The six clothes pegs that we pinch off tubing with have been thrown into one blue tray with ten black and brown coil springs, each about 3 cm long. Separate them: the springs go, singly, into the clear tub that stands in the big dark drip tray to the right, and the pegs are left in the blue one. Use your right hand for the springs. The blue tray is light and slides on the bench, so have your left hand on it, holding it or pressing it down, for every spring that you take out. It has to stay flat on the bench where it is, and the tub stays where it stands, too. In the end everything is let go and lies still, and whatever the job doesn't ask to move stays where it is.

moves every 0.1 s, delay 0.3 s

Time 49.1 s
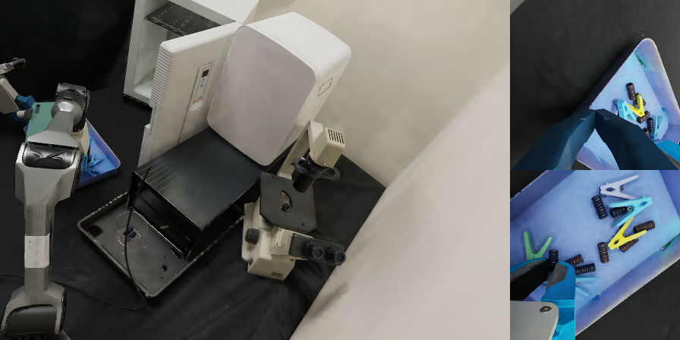C542 R438723439500598519488481597011 L399717466558581514581441504000

R501491497499498500490 L497503500
R502473497501496499490 L497503500
R518461495504496502490 L497503500
R535451496507497506490 L498503500
R531459501507499506490 L498503500
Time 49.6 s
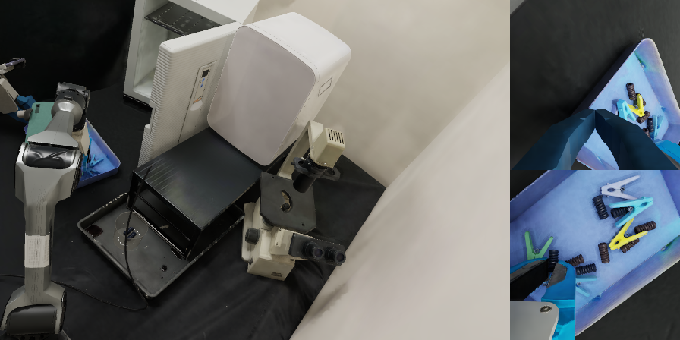C542 R438722437500599517487483598011 L399717466558581514581441504000

R521475501505499503490 L498503500
R507490500 L497503500
R499494499 L497503500
R499493501 L498503500
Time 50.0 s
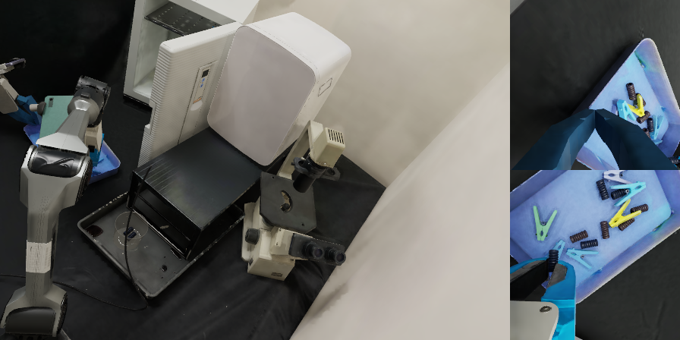C542 R448711436495598522487478597011 L399717466558581514581441504000

R499492502 L498503500
R499493502 L498503500
R500495502 L497503500
R500497502 L497503500
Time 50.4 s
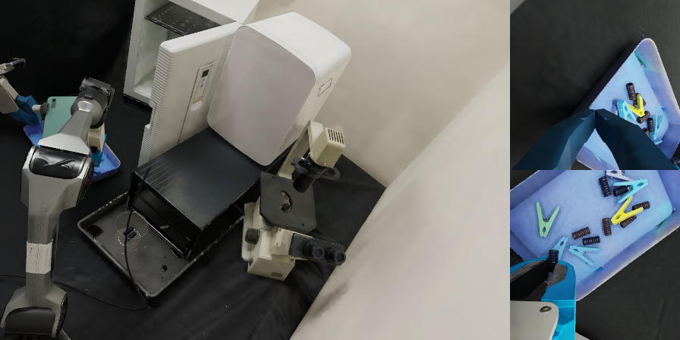C542 R448711435494598521486478597011 L399717466558581514581441504000

R500499502 L498503500
R500499502 L498503500
R500499502 L498503500
L497503500
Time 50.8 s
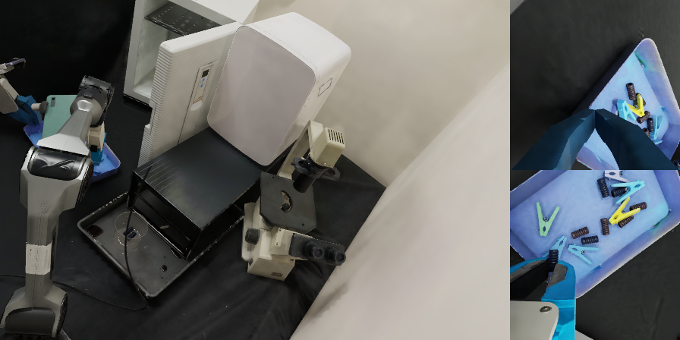C542 R448710436494597522485477596011 L399717466558581514581441504000

R506496490501512502490 L497503500
R511493478501524505490 L498503500
R515490469501534507490 L498503500
R518489467501537507490 L498503500
R522489467501537507490 L497503500
R523490467500537507490 L497503500
R524491467500538507490 L498503500
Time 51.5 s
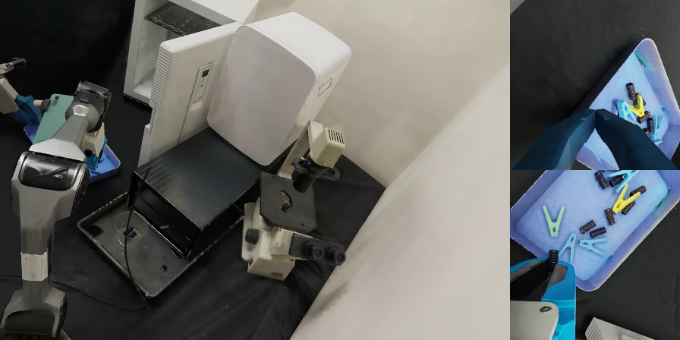C542 R449706427495597525516476596011 L399717466558581514581441504000

R524491467500538507490 L498503500
R525492468500538507490 L498503500
R526493468500538507490 L497503500
R528495469500538507490 L497503500
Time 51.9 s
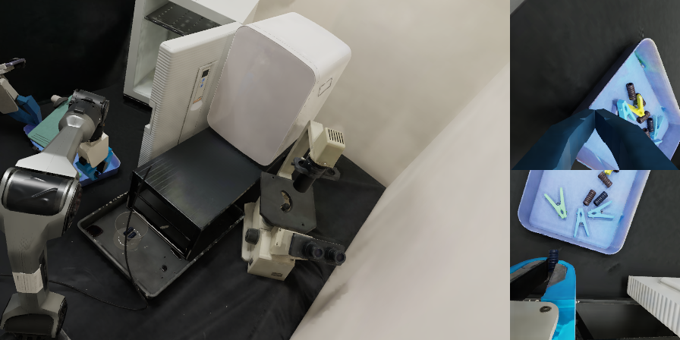C542 R455702415498596527554479581011 L399717466558581514581441504000

R529497469500538507490 L498503500
R530499469500538507490 L498503500
R530500469500538507490 L498503500
R532501469499538508490 L497503500
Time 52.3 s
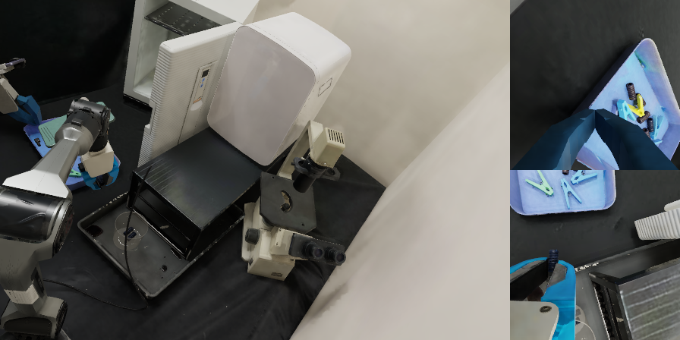C542 R462699406501596528584484552011 L399717466558581514581441504000

R533502469499538508490 L497503500
R534503468498538508490 L497503500
R534505468498537508490 L498503500
R534506469498537508490 L498503500
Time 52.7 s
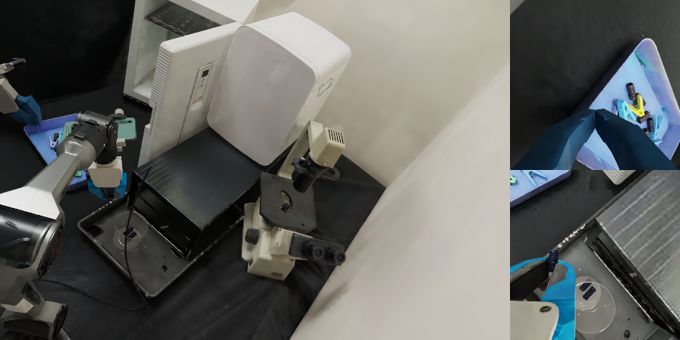C542 R472698398504596529599492512011 L399717466558581514581441504000

R534507469498537508490 L498503500
R522506477498526505490 L497503500
R511504485498514503490 L497503500
R504503491497506501490 L498503500
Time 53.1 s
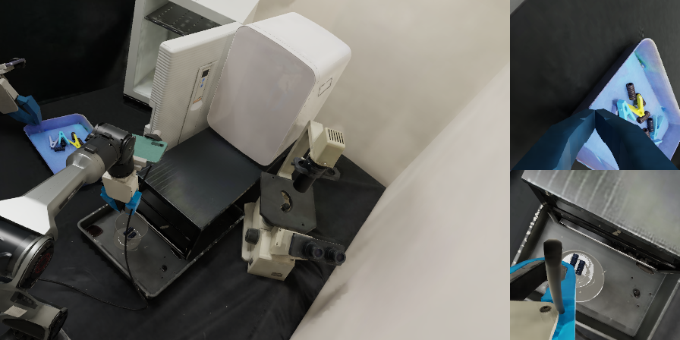C542 R483699389508596527596500472011 L399717466558581514581441504000

R502503493497503501490 L498503500
R502503493497502501490 L498503500
R502502494498502501490 L497503500
R502502495 L497503500
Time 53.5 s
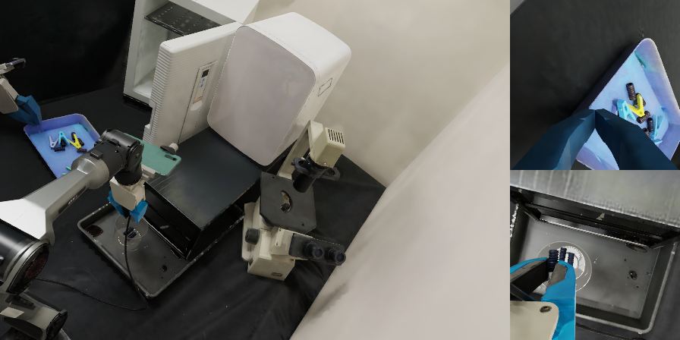C542 R485700387508596526592502462011 L399717466558581514581441504000

R501502498 L497503500
L498503500
L498503500
L498503500
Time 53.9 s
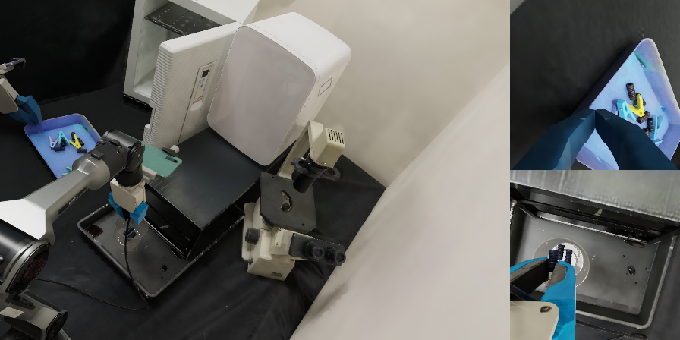C542 R486700386508597525592502460011 L399717466558581514581441504000

R500514499495500502490 L497503500
R500528499491500503490 L497503500
R501532501491500503490 L498503500
R502528504494500502490 L498503500
R504523509 L498503500
R505521511 L497503500
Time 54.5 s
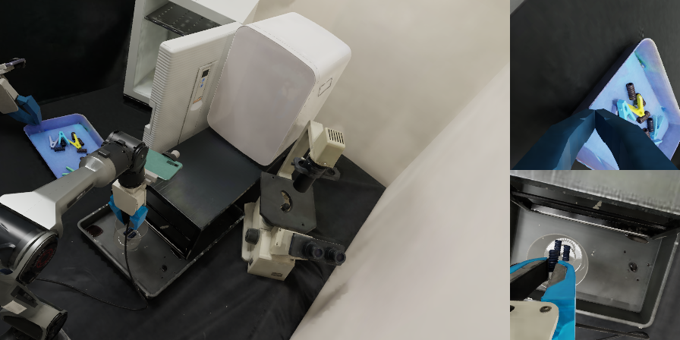C542 R485707384505599516591502460011 L399717466558581514581441504000

R504514507501499500514 L497503500
R503508504501499500507 L498503500
R502503502 L498503500
R500503502 L498503500
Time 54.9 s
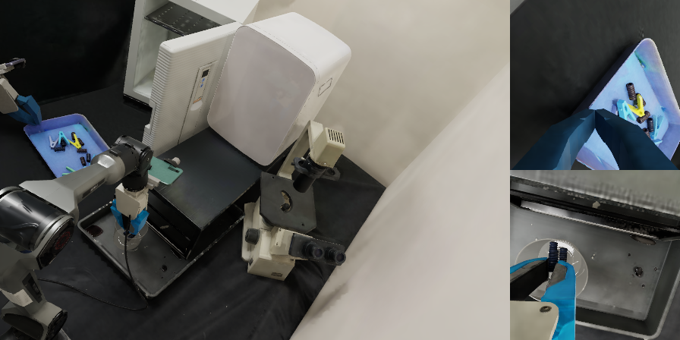C542 R486714387504599514591502459013 L399717466558581514581441504000

R499503501 L497503500
R499503501 L497503500
R499502501 L497503500
R499486500501500499500 L498503500
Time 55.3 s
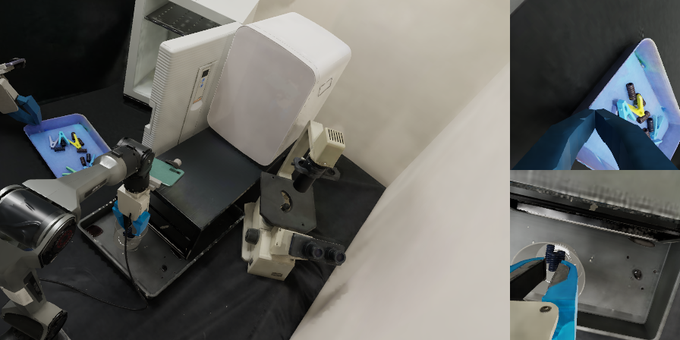C542 R487714387504599514591502459018 L399717466558581514581441504000

R498471498502500499500 L498503500
R491458504507497497500 L498503500
R483450513512494495500 L497503500
R467461525511488495500 L497503500
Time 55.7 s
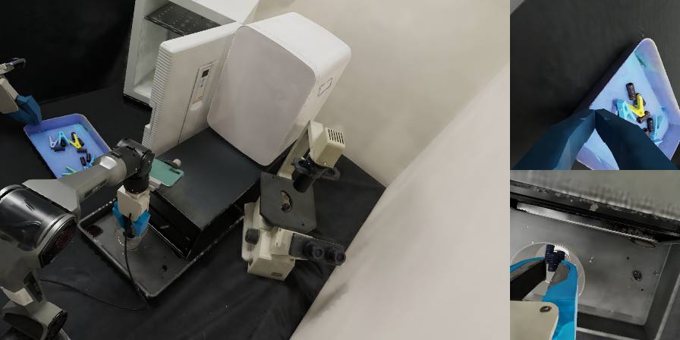C542 R487713387505599514592502460018 L399717466558581514581441504000

R454473533507483496500 L498503500
R449485539505479496500 L498503500
R450492542503478496500 L498503500
R454499546503478496520 L497503500
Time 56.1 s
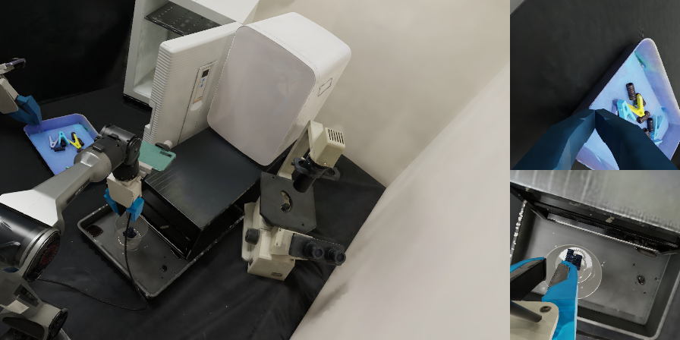C542 R478701393506597525596501472018 L399717466558581514581441504000

R456502552504479496520 L497503500
R459504557505479496509 L497503500
R461506559505479496500 L498503500
R463508560505479496500 L498503500
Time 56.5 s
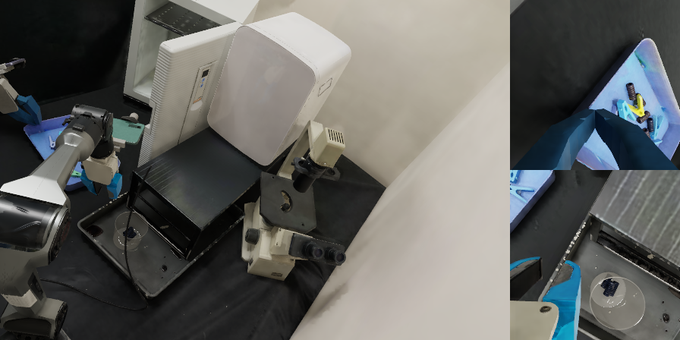C542 R461702406502596527600499496037 L399717466558581514581441504000

R463508560504478496500 L498503500
R462508560504478497500 L498503500
R460508559504477497500 L497503500
R465506548504481498500 L497503500
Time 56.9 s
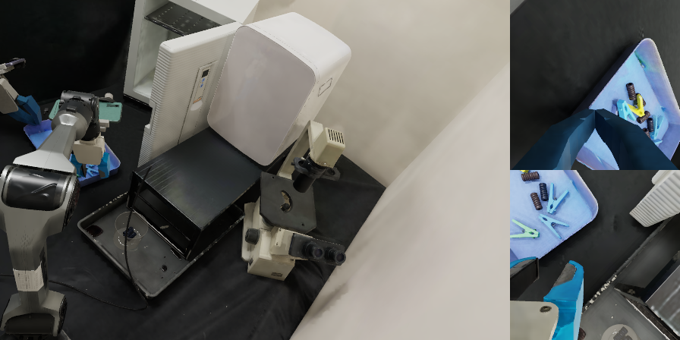C542 R450707425499595530598494519037 L399717466558581514581441504000

R471503537504485498500 L498503500
R482498521503491499500 L498503500
R490494511502496500500 L497503500
R494492505 L497503500
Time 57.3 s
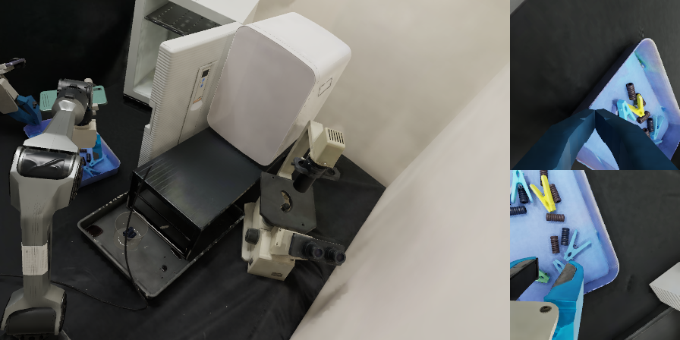C542 R439712441495595531591491540037 L399717466558581514581441504000

R495492503 L498503500
R496493502 L498503500
R496494501 L498503500
R497495501 L497503500
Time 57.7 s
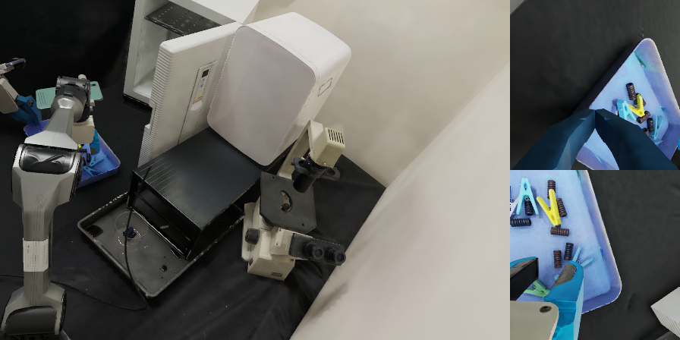C542 R438712443494595532590491543037 L399717466558581514581441504000

R497497500 L497503500
R498498500 L498503500
L498503500
L498503500
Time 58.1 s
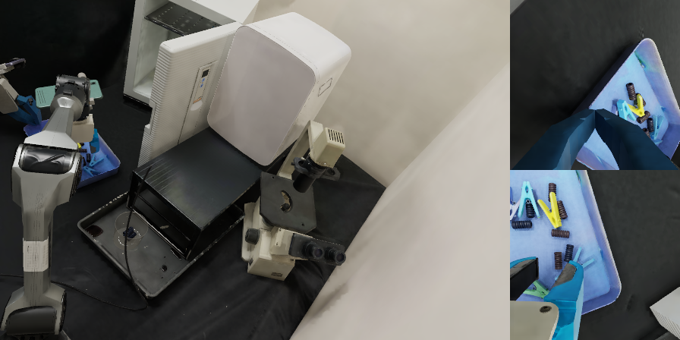C542 R437711444494594532590491543037 L399717466558581514581441504000

L497503500
L497503500
R496503511500503501500 L497503500
R491506522500506503500 L498503500
R488510529499508504500 L498503500
R487513530499510504500 L498503500
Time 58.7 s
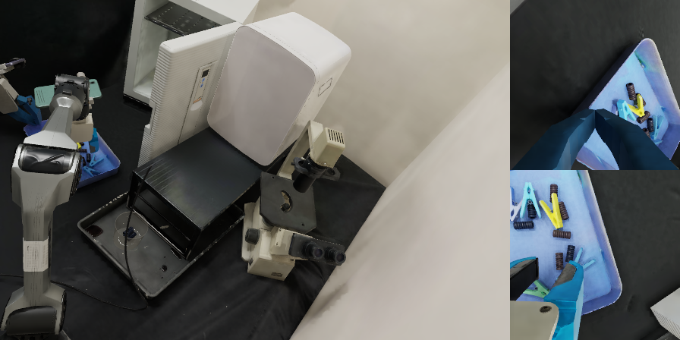C542 R436711444494594533590491543037 L399717466558581514581441504000

R491516523498507502500 L498503500
R493518515499504501500 L497503500
R498517507 L497503500
R501515503 L497503500
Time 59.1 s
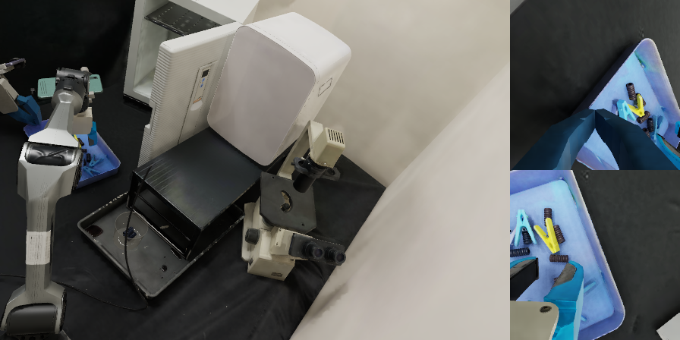C542 R432714455493594533593495535037 L399717466558581514581441504000

R502512504 L498503500
R502513503 L498503500
R503515502 L498503500
R503517501 L498503500
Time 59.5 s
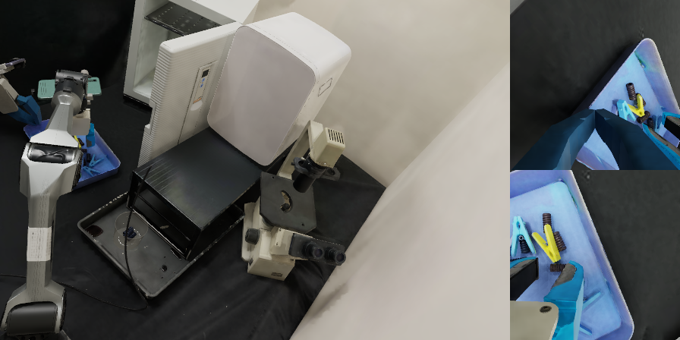C542 R431718456493594532594495535037 L399717466558581514581441504000

R503519500 L497503500
R504521498 L497503500
R504516498 L498503500
R504510499 L498503500
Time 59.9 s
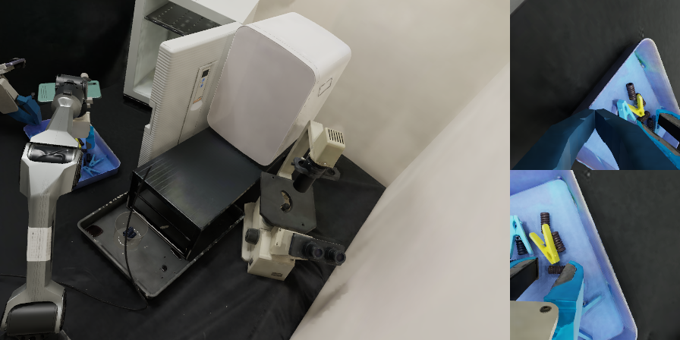C542 R430722456492594533594496535037 L399717466558581514581441504000

R504506499 L498503500
R504505499 L497503500
R504505499499501499463 L497503500
R504505499499501499463 L498503500
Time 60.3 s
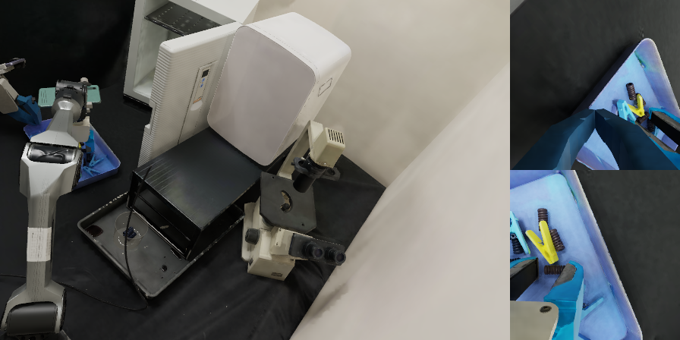C542 R430725456492594533594495535037 L399717466558581514581441504000

R504505499499501499473 L498503500
R504505499499501499473 L498503500
R504505499499501499473 L497503500
R504491500499500499490 L497503500
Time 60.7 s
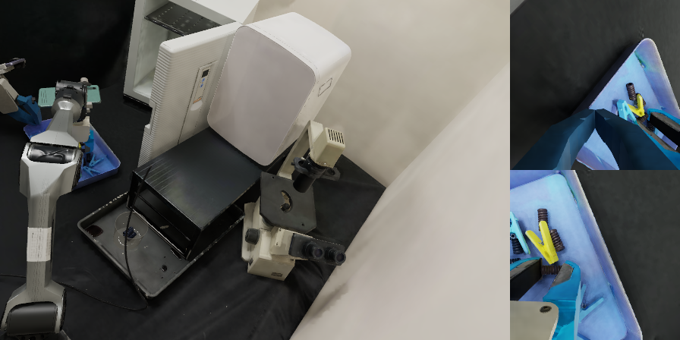C542 R430725456492594533594495535028 L399717466558581514581441504000

R503476500499498498490 L498503500
R505464490500497498490 L498503500
R506456482501497499490 L498503500
R510457468502497499490 L497503500
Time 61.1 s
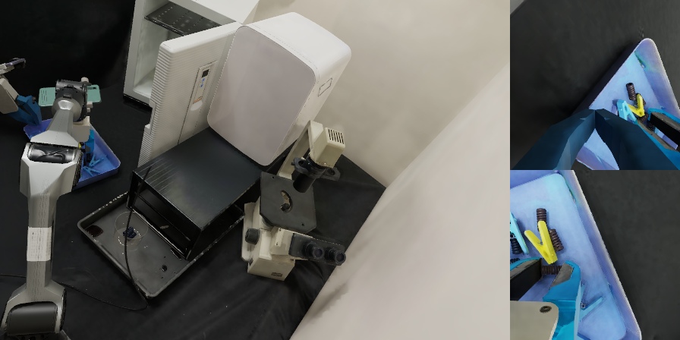C542 R431723456493595531594495534028 L399717466558581514581441504000

R513461456 L497503500
R509475467 L498503500
R505485487 L498503500
R502491501 L497503500
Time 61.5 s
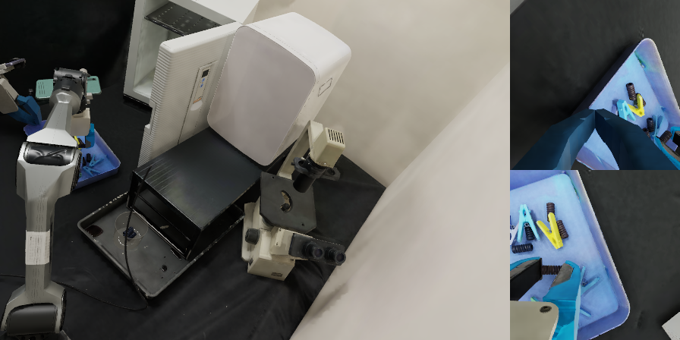C542 R433711446494595531593494537028 L399717466558581514581441504000

R501494503 L497503500
R501494503 L498503500
R501494503 L498503500
R501494503 L498503500
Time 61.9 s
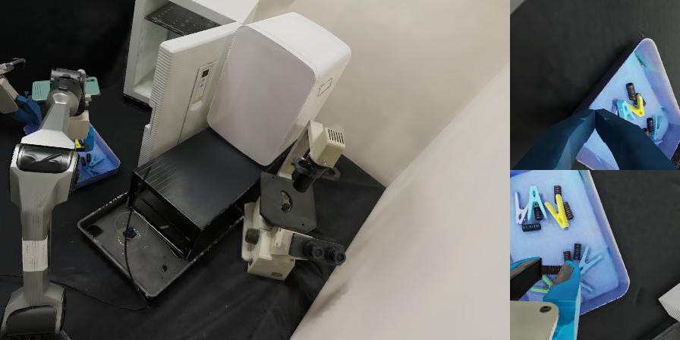C542 R434709442494595531593494537028 L399717466558581514581441504000

R501496502 L497503500
R501498501 L497503500
L498503500
L498503500
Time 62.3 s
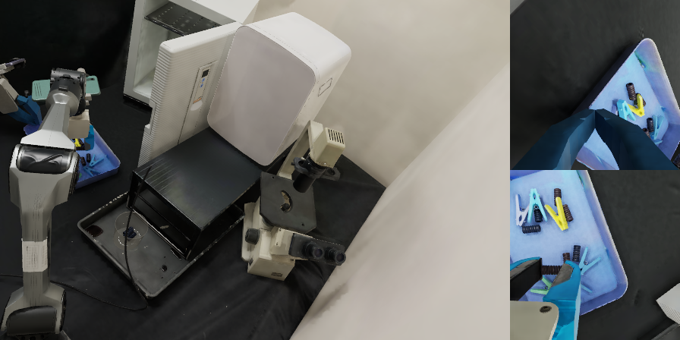C542 R435707443493594533592493538028 L399717466558581514581441504000

L498503500
L497503500
R514496480499508501490 L497503500
R528492461498515502490 L498503500
R538489447497520503490 L498503500
R544487446498522502490 L498503500
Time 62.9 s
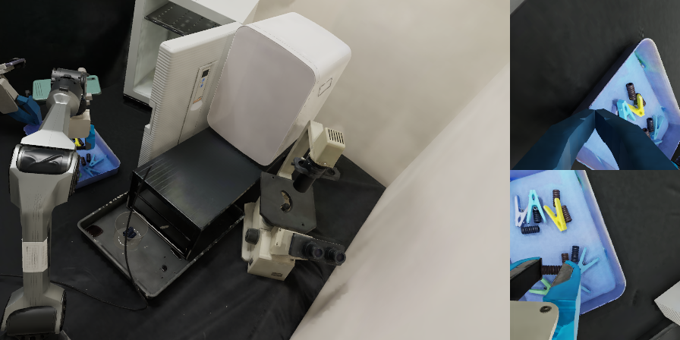C542 R435707441494594533593494537028 L399717466558581514581441504000

R544487446499522502490 L497503500
R543488446499522502490 L497503500
R545490446498521502490 L497503500
R547492446498521502490 L498503500
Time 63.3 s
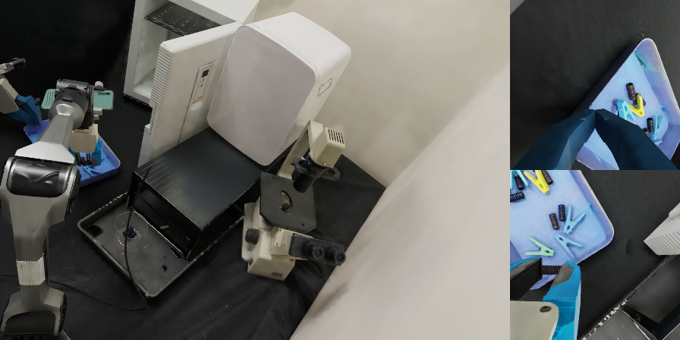C542 R449702422498595531599497515028 L399717466558581514581441504000

R550496445496522502490 L498503500
R552500445496523502490 L498503500
R554504449495524502490 L497503500
R555507452495523503490 L497503500
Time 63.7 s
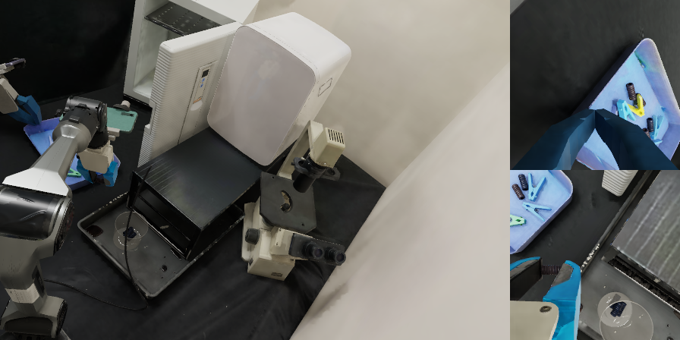C542 R464698406503595531600500491028 L399717466558581514581441504000

R543520461490519505490 L498503500
R530532469485513507490 L498503500
R512537481488506506490 L498503500
R502536490492502504490 L497503500
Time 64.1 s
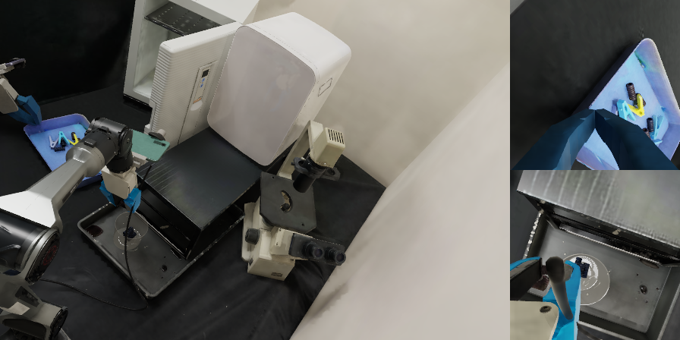C542 R484699391509596525594501465028 L399717466558581514581441504000

R498522497496501502514 L497503500
R498513500498500501507 L497503500
R498507500 L498503500
R498506499 L498503500
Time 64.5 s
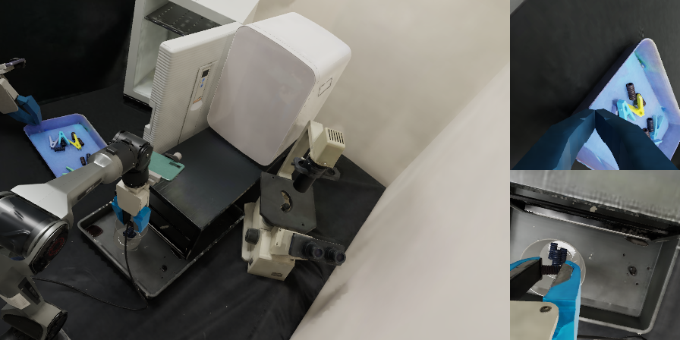C542 R487709386506599516592501460029 L399717466558581514581441504000

R497506498 L498503500
R497505498 L497503500
R498505498 L497503500
R498487500503500499500 L498503500
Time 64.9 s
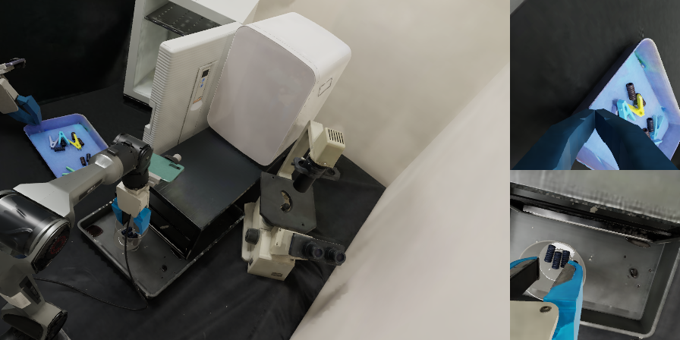C542 R487709387506599516592501460035 L399717466558581514581441504000

R497468501508500497500 L498503500
R482463512509492496500 L498503500
R465467523507484495500 L497503500
R454477534505477495500 L497503500
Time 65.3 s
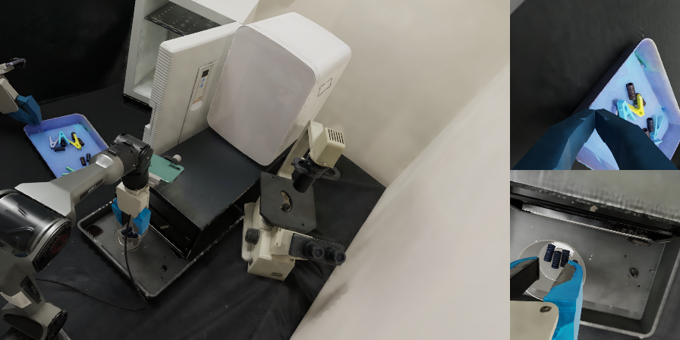C542 R487707387507598518592501460035 L399717466558580514581441504000

R451484539504474494500 L497503500
R455493544503472494500 L498503500
R458499549502472494500 L498503500
R463504556503472494487 L498503500
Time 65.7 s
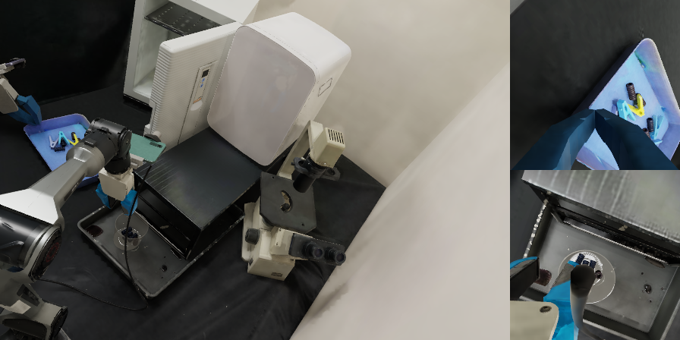C542 R472700396505596526598500481035 L399717466558580514581441504000

R466506560503474494487 L497503500
R468509562504474494494 L497503500
R469510562504473495500 L498503500
R470511563504473495500 L498503500
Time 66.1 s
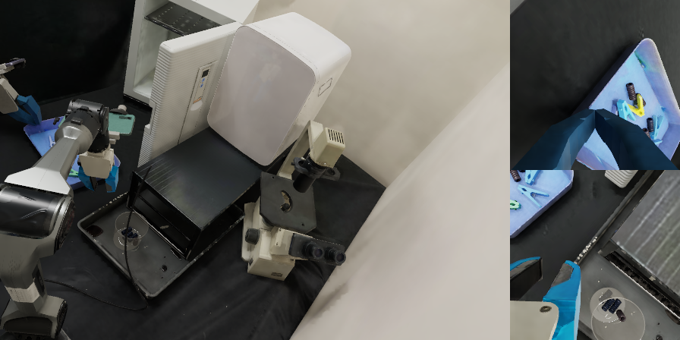C542 R459703411502596527599495512022 L399717466558580514581441504000

R469511563503472496500 L497503500
R473507552503477496500 L497503500
R478504540503482497500 L498503500
R488499521502489498500 L498503500
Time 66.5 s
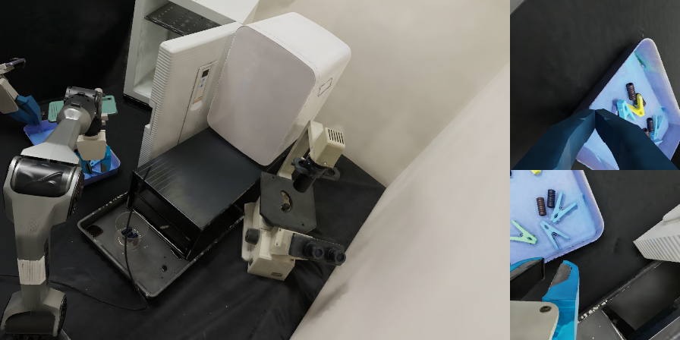C542 R449710431499596528591489541022 L399717466558580514581441504000

R495496510501495499500 L498503500
R498494503 L497503500
R499494502 L497503500
R499494502 L498503500
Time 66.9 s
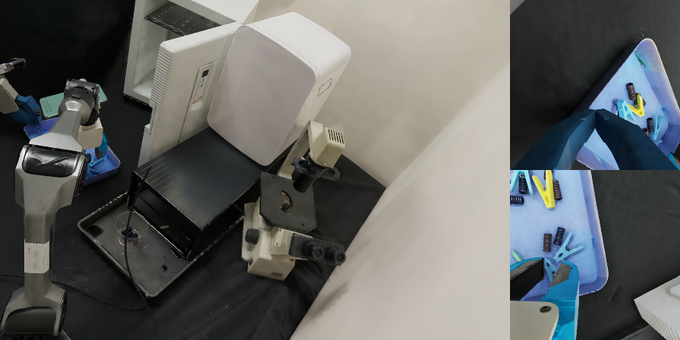C542 R444713440496596529583487554022 L399717466558580514581441504000

R499494502 L498503500
R499495502 L498503500
R500497501 L497503500
L497503500
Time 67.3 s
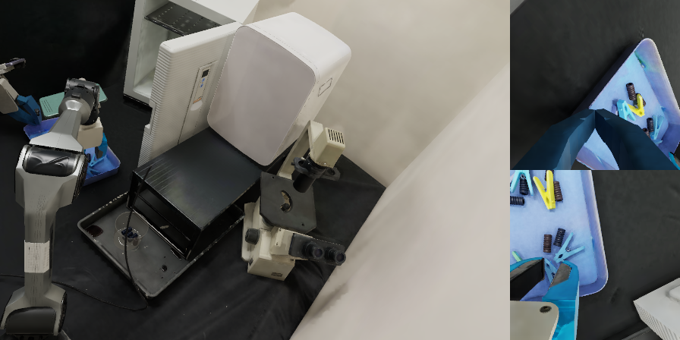C542 R444712441496596529583487554022 L399717466558580514581441504000

L497503500
L498503500
R492502514 L498503500
R485505527500501501500 L498503500
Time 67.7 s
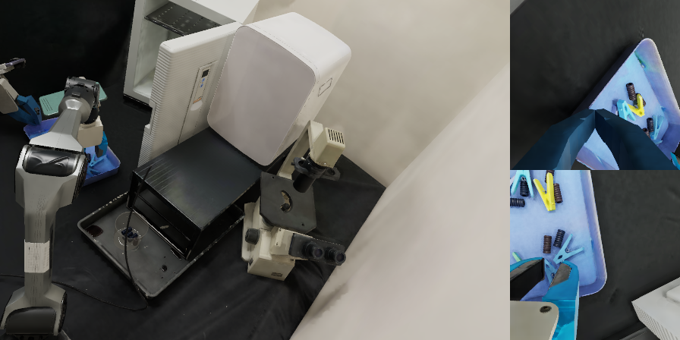C542 R444712441496595530583486554022 L399717466558580514581441504000

R480509536500503502500 L497503500
R479512537499504502500 L497503500
R485516527498504501500 L498503500
R491518516 L498503500
R498517506 L498503500
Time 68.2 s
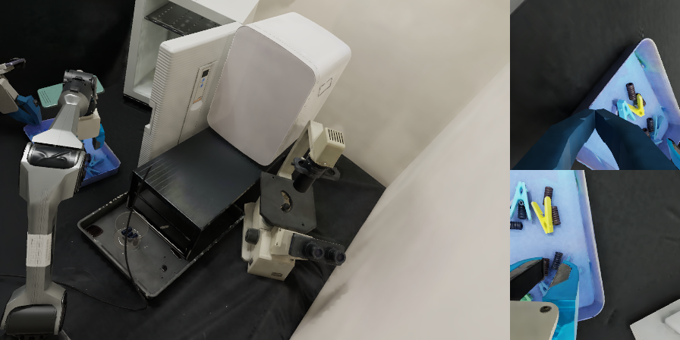C542 R438713452495595530583487554022 L399717466558580514581441504000

R502514502 L497503500
R503511502 L497503500
R503511502 L498503500
R503514502 L498503500
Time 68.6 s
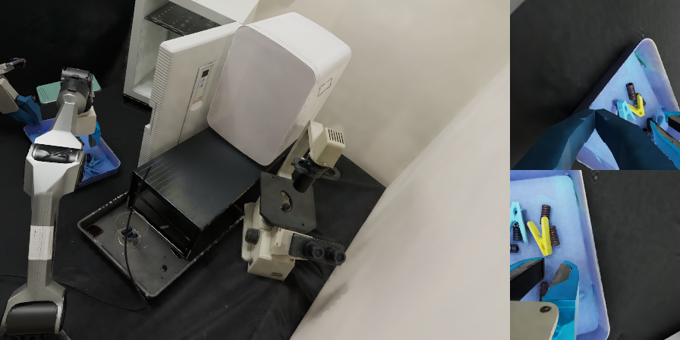C542 R435719456495596528584489553022 L399717466558580514581441504000

R503517501 L498503500
R503517500 L497503500
R503516500 L497503500
R503509501 L497503500
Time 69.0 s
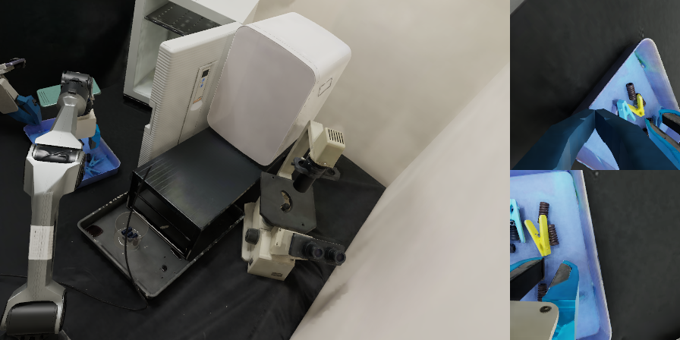C542 R435722456495596528584489553022 L399717466558580514581441504000

R503501503 L498503500
R505501498 L498503500
R508501493 L498503500
R510501490 L497503500
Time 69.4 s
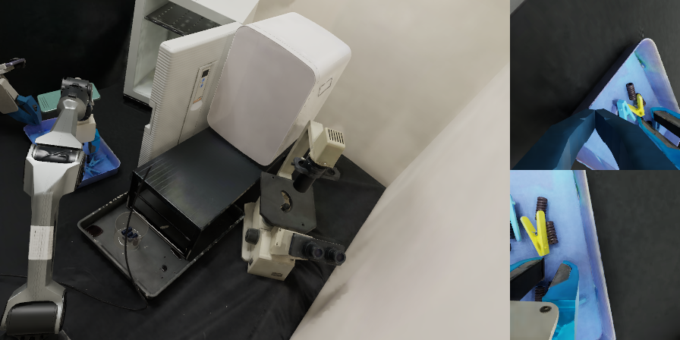C542 R435725456495596528584489553022 L399717466558580514581441504000

R511500488 L497503500
R509500492 L498503500
R508500496 L498503500
R506502502 L498503500
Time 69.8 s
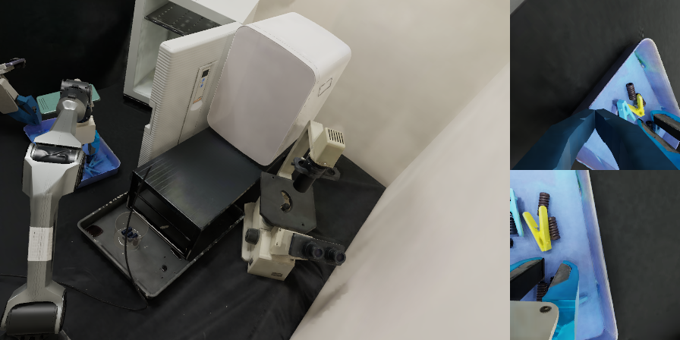C542 R435725453495596528584489553022 L399717466558580514581441504000

R504504504 L497503500
R504504504 L497503500
R504503504 L498503500
R505504503501501500478 L498503500
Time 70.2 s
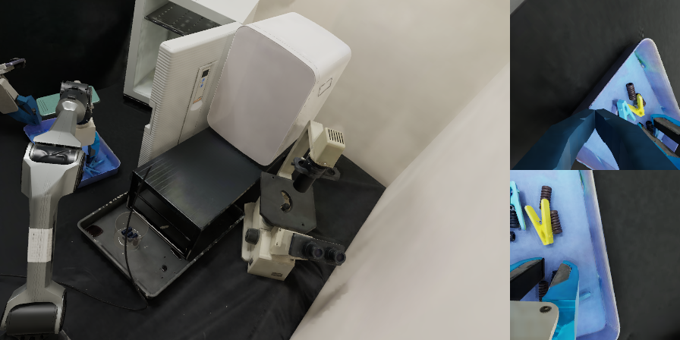C542 R436725452495596528584489553022 L399717466558580514581441504000

R505504503501501500478 L497503500
R505503503501501500490 L497503500
R505503502500501500490 L497503500
R505504501500501500490 L498503500
R503489500500499499490 L498503500
